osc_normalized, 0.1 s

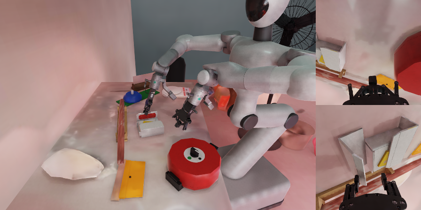R 563 -130 81, 45 34 -83, 6 91 41, 48. L 467 101 124, 44 -10 -89, -23 95 -22, 0. Camera 762 745 646, -25 -82 -51, -95 30 -1

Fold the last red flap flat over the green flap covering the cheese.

[0.004, 0.046, 0.015, 0.000, 0.000, 0.000, -0.38, -0.079, 0.042, -0.028, 0.029, -0.006, 0.045, 1.00]
